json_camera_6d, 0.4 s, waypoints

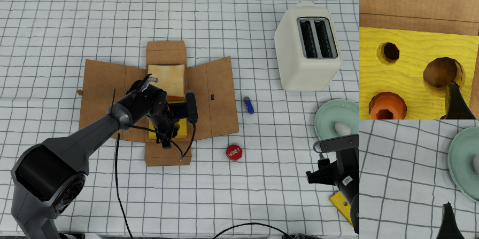R 349 86 701, 14 -28 95, 95 -22 -21, 36. L -25 30 855, 18 36 92, 12 92 -38, 28. Camera 857, 0 -39 -92
{"right": {"position": [0.349, 0.086, 0.701], "rotation": [-0.270, -0.933, -0.237, 0.952, -0.222, -0.211], "gripper": 0.036}, "left": {"position": [-0.025, 0.030, 0.855], "rotation": [0.976, -0.176, -0.125, 0.117, 0.917, -0.381], "gripper": 0.028}}

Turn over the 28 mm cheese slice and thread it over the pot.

{"right": {"position": [0.418, 0.190, 0.734], "rotation": [-0.672, -0.656, 0.344, 0.702, -0.712, 0.013], "gripper": 0.036}, "left": {"position": [-0.138, 0.040, 0.787], "rotation": [0.788, -0.616, -0.025, 0.588, 0.763, -0.269], "gripper": 0.029}}
